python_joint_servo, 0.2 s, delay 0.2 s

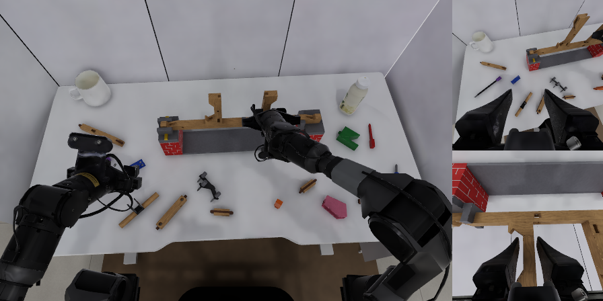R joints 42 108 -73 -61 31 -98, 435 -69 171, 76 6 -65, -6 100 2, 32. L joints -11 49 -45 2 50 -2, 237 267 252, 61 -9 -79, -15 -99 0, 59. Camera -5 23 834, 44 2 -90, 1 -100 -2
right.servo_j([0.727, 1.886, -1.278, -1.062, 0.540, -1.705])
right.gripper.move(0.032)
left.servo_j([-0.197, 0.864, -0.783, 0.029, 0.874, -0.034])
left.gripper.move(0.059)

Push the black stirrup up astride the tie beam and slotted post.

right.servo_j([0.734, 1.876, -1.289, -1.063, 0.557, -1.708])
left.gripper.move(0.060)
